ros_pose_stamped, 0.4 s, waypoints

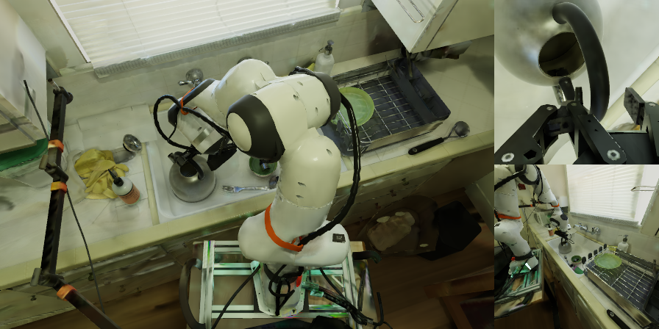R 365 336 43, -6 56 -82, -74 53 42, 49. Camera -174 107 1075, 45 0 -89, 0 -100 0
pose: {position: {x: 0.3652, y: 0.3360, z: 0.0432}, orientation: {x: -0.394, y: 0.870, z: 0.281, w: 0.093}}
gripper: {position: 0.0494}

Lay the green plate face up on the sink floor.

pose: {position: {x: 0.3723, y: 0.2998, z: 0.1059}, orientation: {x: -0.383, y: 0.876, z: 0.278, w: 0.097}}
gripper: {position: 0.0501}
